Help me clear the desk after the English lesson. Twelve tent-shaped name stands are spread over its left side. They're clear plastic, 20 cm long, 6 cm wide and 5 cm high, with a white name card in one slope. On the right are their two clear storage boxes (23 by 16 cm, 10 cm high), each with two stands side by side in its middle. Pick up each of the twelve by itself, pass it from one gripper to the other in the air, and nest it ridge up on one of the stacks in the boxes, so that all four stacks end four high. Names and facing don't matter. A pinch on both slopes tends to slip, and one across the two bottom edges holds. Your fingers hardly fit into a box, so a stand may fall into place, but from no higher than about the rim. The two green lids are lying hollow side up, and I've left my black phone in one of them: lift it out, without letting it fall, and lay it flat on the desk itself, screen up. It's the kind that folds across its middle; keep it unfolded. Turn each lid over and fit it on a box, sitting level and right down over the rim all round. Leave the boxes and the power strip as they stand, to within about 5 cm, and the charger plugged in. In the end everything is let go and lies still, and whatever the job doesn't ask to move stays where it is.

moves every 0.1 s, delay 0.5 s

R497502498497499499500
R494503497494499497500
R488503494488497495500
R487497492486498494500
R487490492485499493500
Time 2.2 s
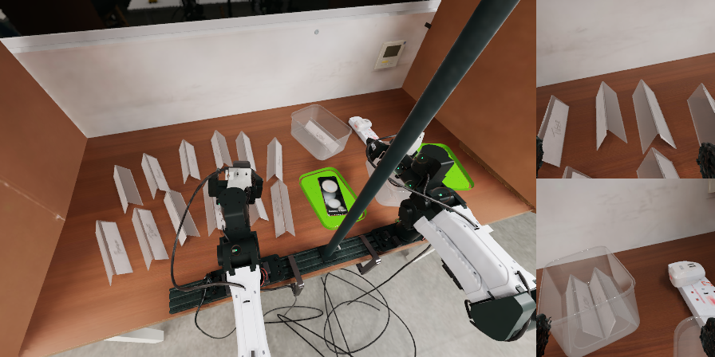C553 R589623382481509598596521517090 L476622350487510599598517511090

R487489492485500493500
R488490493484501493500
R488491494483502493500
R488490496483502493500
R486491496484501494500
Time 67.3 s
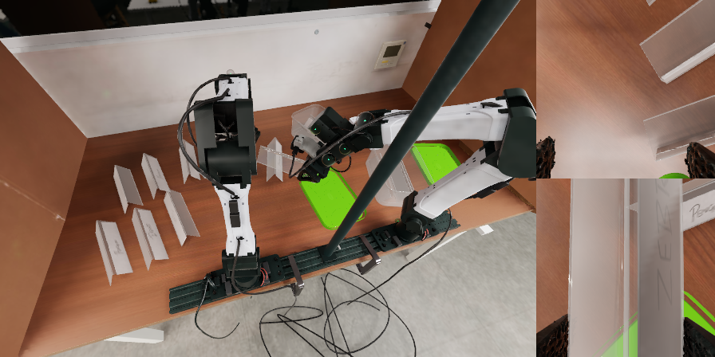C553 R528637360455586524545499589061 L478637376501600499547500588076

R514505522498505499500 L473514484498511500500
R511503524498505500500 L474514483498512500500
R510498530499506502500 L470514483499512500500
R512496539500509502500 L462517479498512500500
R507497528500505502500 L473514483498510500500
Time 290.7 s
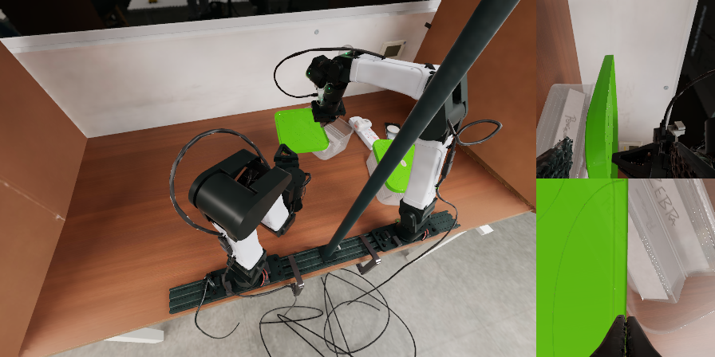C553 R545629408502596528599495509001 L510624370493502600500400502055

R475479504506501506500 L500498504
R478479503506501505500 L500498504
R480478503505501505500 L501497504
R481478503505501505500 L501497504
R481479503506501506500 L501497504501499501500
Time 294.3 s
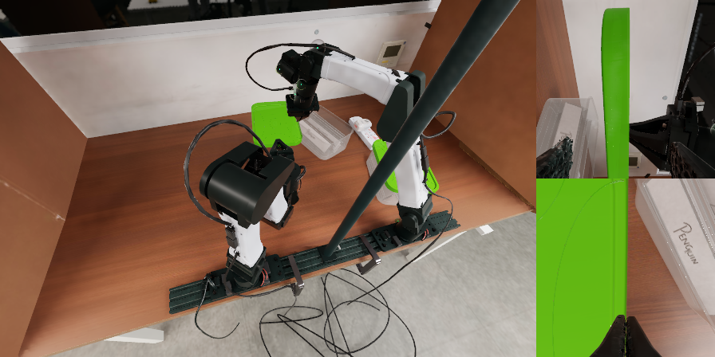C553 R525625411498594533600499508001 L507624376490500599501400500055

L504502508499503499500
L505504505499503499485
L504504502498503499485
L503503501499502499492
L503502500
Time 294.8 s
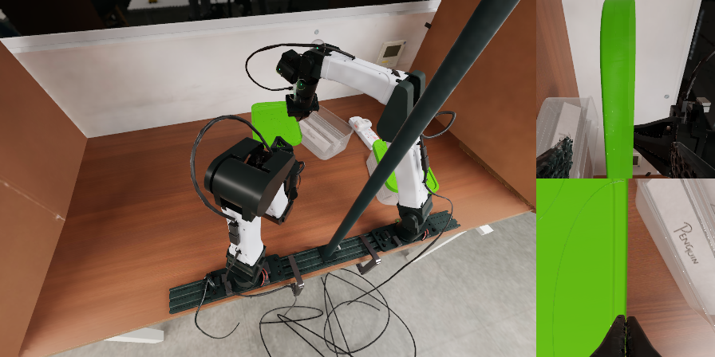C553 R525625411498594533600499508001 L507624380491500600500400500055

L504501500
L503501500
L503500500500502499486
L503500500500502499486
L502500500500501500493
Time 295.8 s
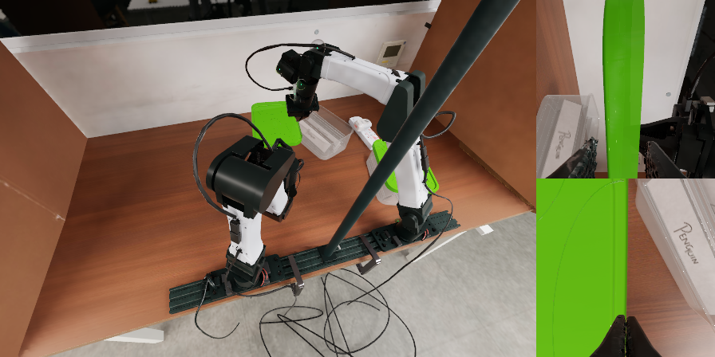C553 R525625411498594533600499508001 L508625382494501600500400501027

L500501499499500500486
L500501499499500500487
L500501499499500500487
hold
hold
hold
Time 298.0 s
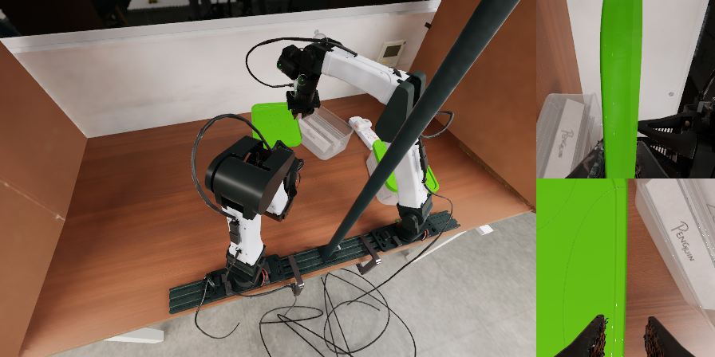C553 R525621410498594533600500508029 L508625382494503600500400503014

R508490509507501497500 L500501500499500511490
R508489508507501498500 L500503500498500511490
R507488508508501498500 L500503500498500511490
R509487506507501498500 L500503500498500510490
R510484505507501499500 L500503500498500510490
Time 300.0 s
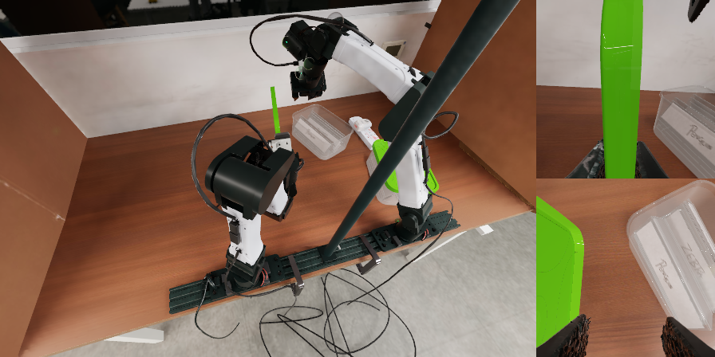C553 R527606415496588548600499509044 L509624382494501600600498506014

L500503500494500569490
L500503500495500559490
L500503500496500538490
L500503500497500522490
L500503499498500510490
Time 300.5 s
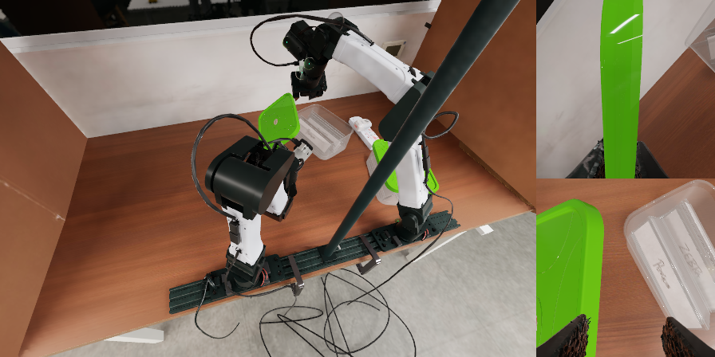C553 R527606415497588548600499509044 L509625382494501600557582503014

L500503500499500505490
L500503500
L500503500
L500503500
L500503500
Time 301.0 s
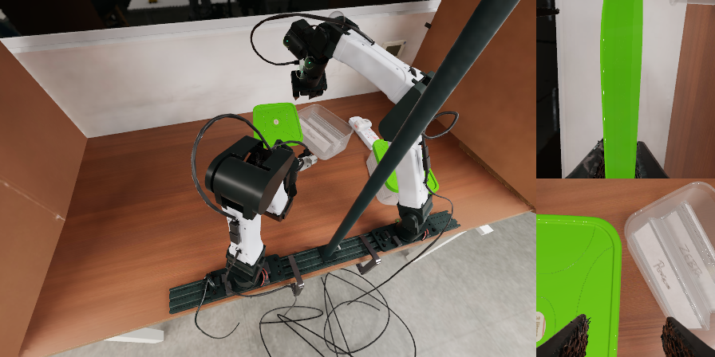C553 R527606415497587549600499509044 L509625382494501600503600499014

L500503500
L500503500
L500503500
L500503500
hold
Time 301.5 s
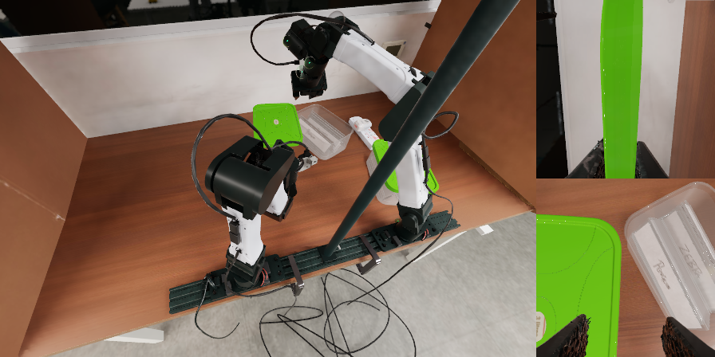C553 R527605415497587549600499509044 L509626382494501600499600499014

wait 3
R498508499498501500500
R497515498495501500500
R494528496490503499500
R492539495486503498500
R491538497488503499500
R492535498490503500500
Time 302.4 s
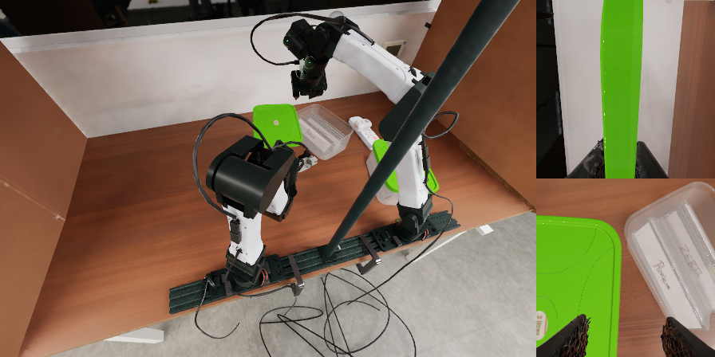C553 R527605415497587549600499509044 L509626382494501600500600499014

R495528498493502501500
R496529498494502500500
R497528497494502499500
R498523497496501499500
R498522498497501500500
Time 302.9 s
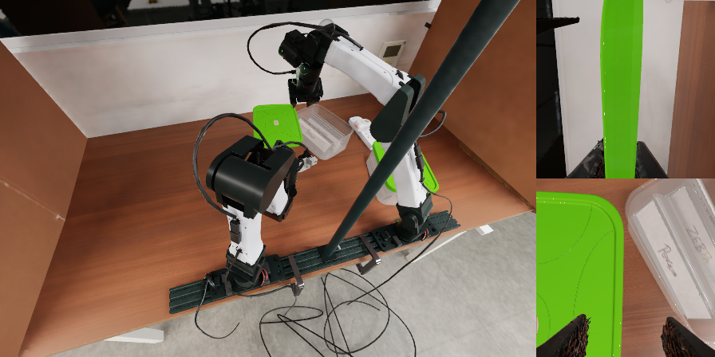C553 R526613414499592539600498507044 L509626382494501600500600499014

R499521496497500499500
R500515496
R500511497
R500507497
R501502496499501501494
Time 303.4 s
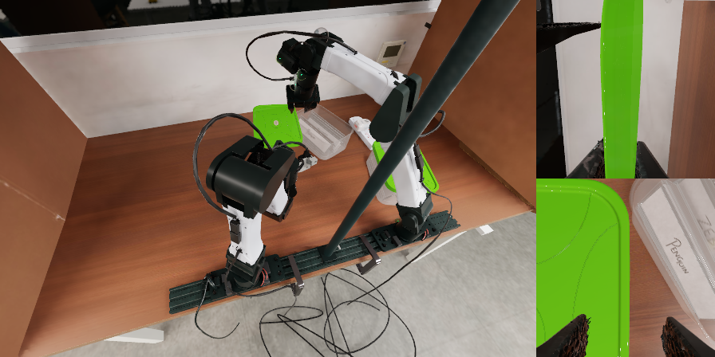C553 R525620414499593536600499505044 L509626382494501600500600499014

R501499496499501501494 L500497500
R501499496500501501491 L501497500
R501498496500500501493 L500497500
R501499496 L500497500
R501498497 L500497500
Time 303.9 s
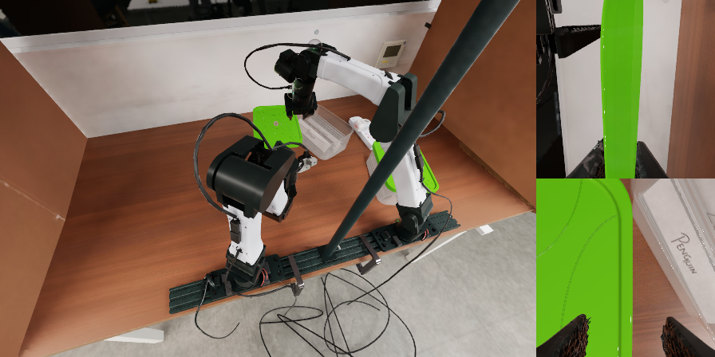C553 R524626414501594534600498505043 L509627382494502600499600498014

R500498498 L500497500
R499498499 L500497500
R499499499500500501494 L500497500
R499500500500500501494 L500497500
R500501500500500501488 L500498500
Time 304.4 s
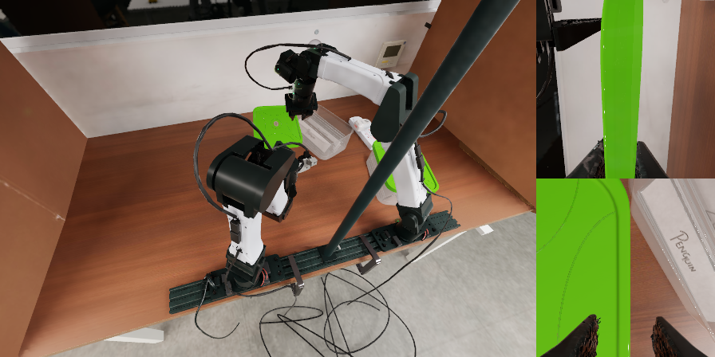C553 R525626414501594533600498505033 L509627382494502600499600498014

R500502500500500500488
R501503500500500499488
R501503500500500499491
R501503500500500499493
R501503500500500499495
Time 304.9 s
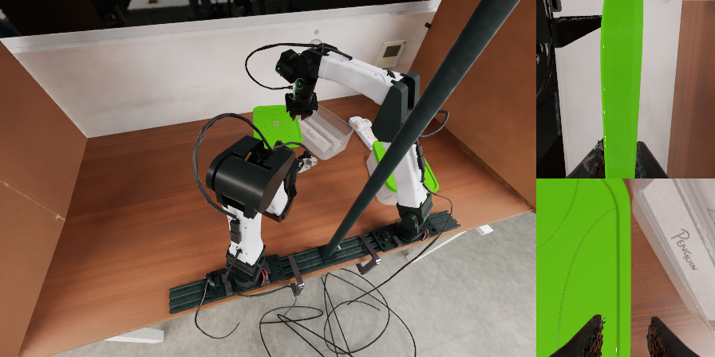C553 R525626413500594533600499505025 L509627382494502600500600498014

R501503500500500499495
R501503500500500499495
R501503500499500499504
R501503500
R500502500
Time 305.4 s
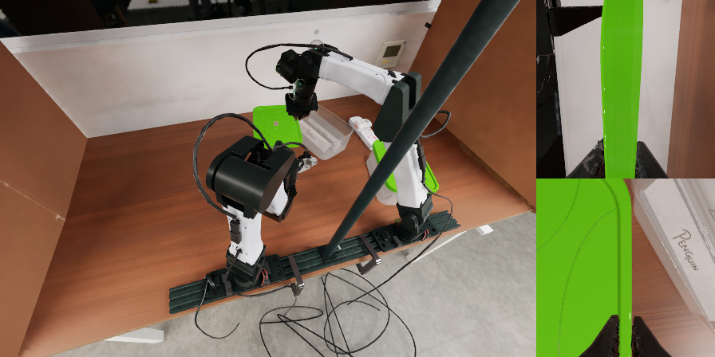C553 R525626413499594534600499505008 L509627382494502600499600498014

R500502500
R500502500
R500502500
hold
R499502501
R499502501
R499502502
R499502501
R499503501
R500503501
R500504501
R500503500 L500500501500500500532
R500503500 L500500501500500500532
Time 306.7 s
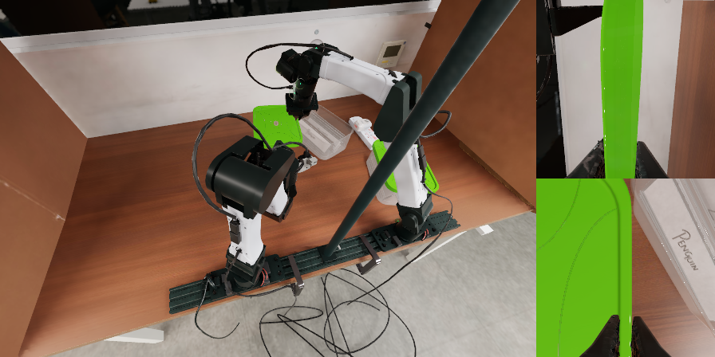C553 R525625413499594534600499505008 L509626382494501600500600499014

R500502501 L500501501499500500522
hold
R500496500
R500496500 L500503501
R500496500 L501502495
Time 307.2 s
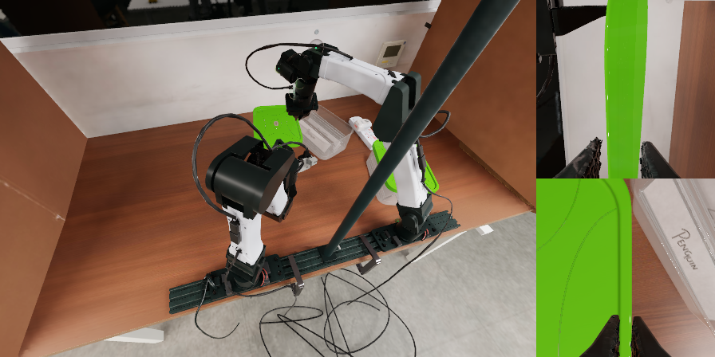C553 R525626413500594533600499505008 L509626382494501600500600499033

R500496500 L501502489
R507497505502497501500 L500500477500500500511
R514497509503494501500 L502502465498500501511
R527498515503489500500 L501494462498499501506
R536492518505485500500 L498484465
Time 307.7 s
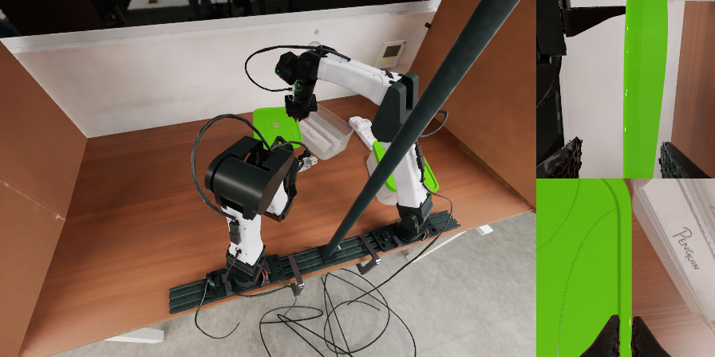C553 R525627413500595532600498505008 L509626382494501600500600499045

R531488515505484500500 L495484472
R530488513504482500500 L493494482
R529491513504480500500 L494507490497498502500
R530494513504479500500 L496516494495499504500
R532494514504478500500 L498515495496500503500
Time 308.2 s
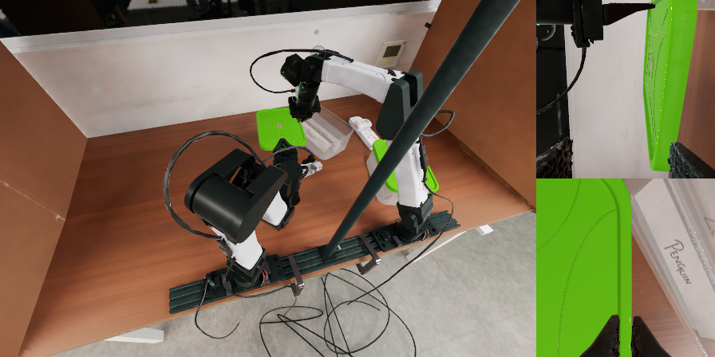C553 R530631418499594534600498509008 L511621373496500600501600500056

R530493514504477500500 L498514495497500503500
R526493512504478500500 L499514495497500503500
R515492506504482501500 L499511497497500502500
R510492503503484501500 L500507499
R507491503503485502500 L500505500
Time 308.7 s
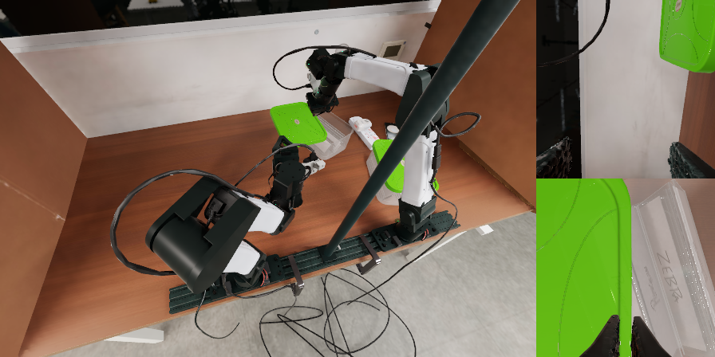C553 R545630427494592539597496525008 L510615368494498600502600502056

R509490504504487502500 L500504500
R509491504504489502500 L500502500
R507492501503490502500
R504491500503491503500
R503491500502492503500
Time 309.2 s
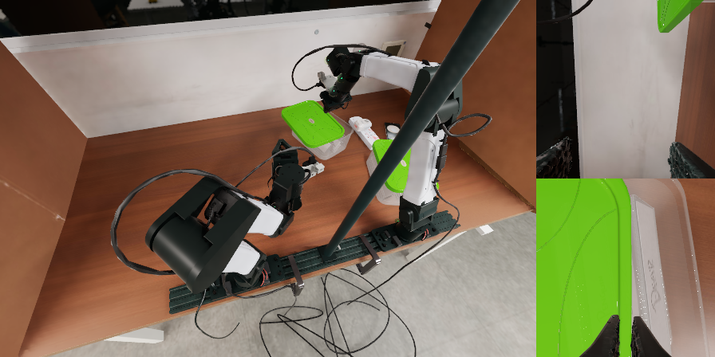C553 R556632433488591539590493542008 L509617367494500600500600500056

R503491500502493503500
R502490500503493503500
R501491500503494503500
R499491499502495503500
R497492497502496502500
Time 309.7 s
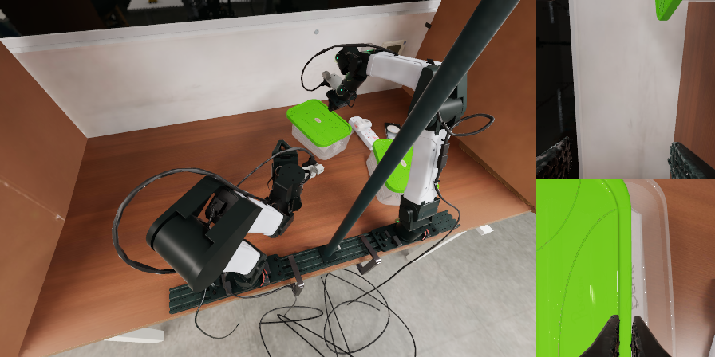C553 R562632436485590540586492550008 L509618367494501600500600499056

R496491497502496503500
R496492497501497503500
R496492497501497503500
R496492497501498503500
R497492497501498502500
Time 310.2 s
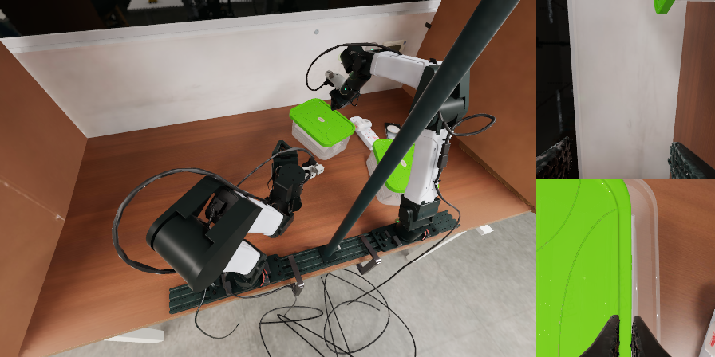C553 R564632437483590540584492554008 L509618367494502600500600498056

R498493497
R499495498
hold
R500502499
R501502499
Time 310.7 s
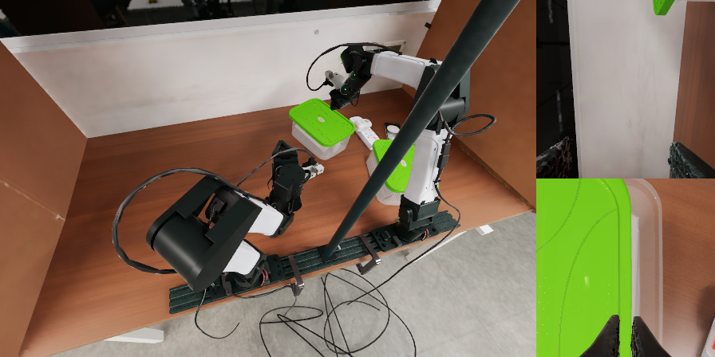C553 R563631437481590540583493556008 L509618367494502600500600498056

R501502499
R501502499
R501502499
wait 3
R504500504502501498500
R508500508505501497500
R510504510506502496500
R511505510506502496500
R510504508505502496500
R507502506505501497500
R504501505504501498500
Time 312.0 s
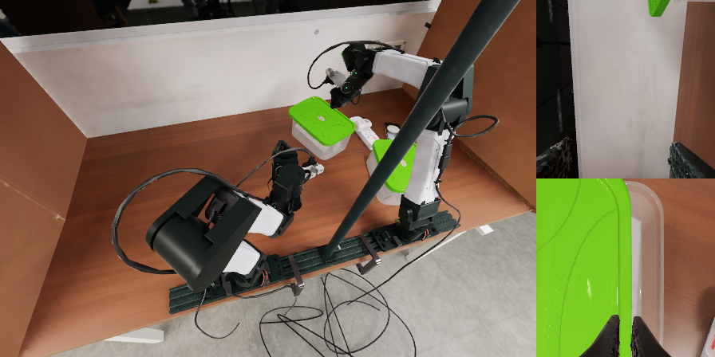C553 R563630436479589541582493557008 L509618367494501600500600499056

R503502504503501498500
R503503504503501499500
R502503504503501499500
R502501504
R502497505503501499500
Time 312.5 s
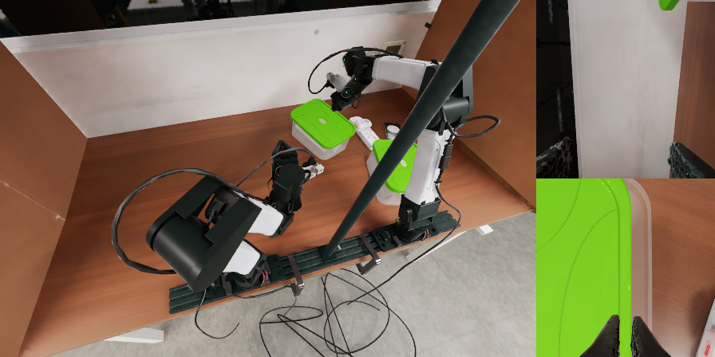C553 R565634438482588544582489556008 L509618367494501600500600499056

R502496505503501499500
R502496505503501499500
R502496505503501499500
R502497504
R502498502
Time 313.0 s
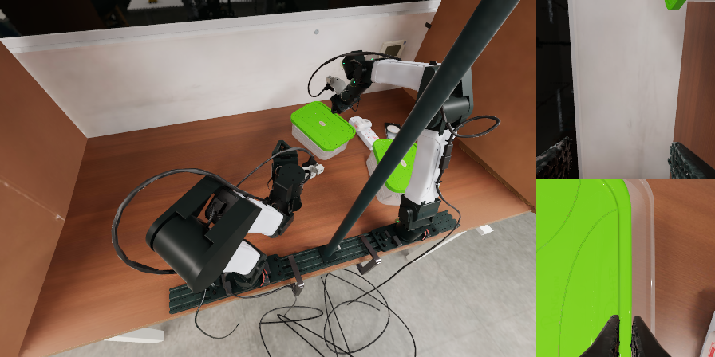C553 R566636438482588544582489556008 L509618367494501600500600499056

R502499501
hold
hold
hold
hold
R501502504
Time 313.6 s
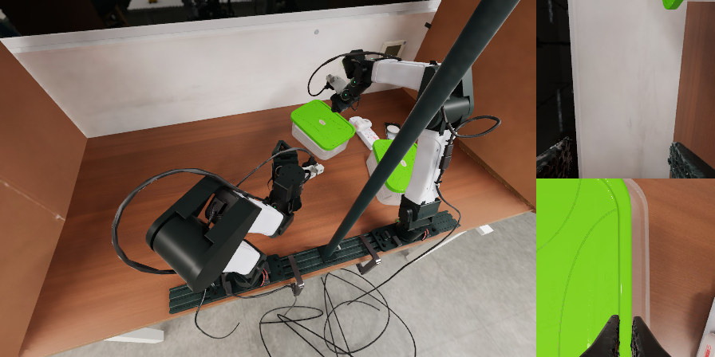C553 R566635439482587546583487555008 L509618367494501600500600499056

R502503509
R502503514
R502503519
R500505521
R499510518
R498514514495499501500
R498515513495498501500
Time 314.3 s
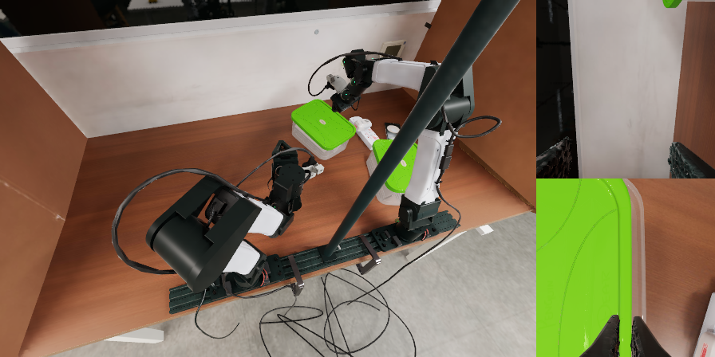C553 R567635440483587547583486554008 L509618367494501600500600499056

R498515513495499502500
R499516511494499503500
R498517509493499503500
R498518508492499504500
R498519508493500504500
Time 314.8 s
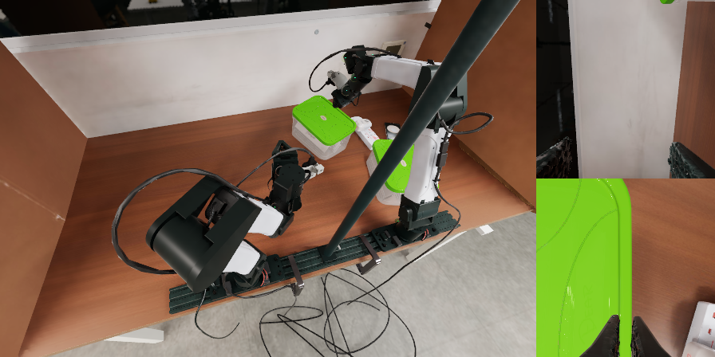C553 R568634445484587547583486554008 L509618367494501600500600498056

R498519507493500503500
R498516506494500503500
R498516505494500503500
R498517504495500502500
R497516503495500502500
